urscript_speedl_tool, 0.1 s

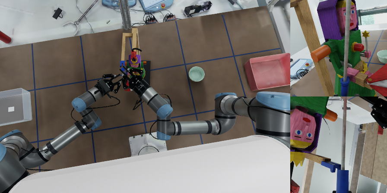R -117 873 300, -69 7 72, -71 13 -69, 18. L -166 1072 317, 68 38 63, 61 20 -77, 28. Camera 1347, -1 98 18, 100 1 0

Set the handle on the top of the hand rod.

speedl(in_tool([0.000, 0.000, 0.000, 0.00, 0.00, 0.00]), a=5) # right
rq_move(254) # right
speedl(in_tool([0.000, 0.000, 0.000, 0.00, 0.00, 0.00]), a=5) # left
rq_move(173) # left
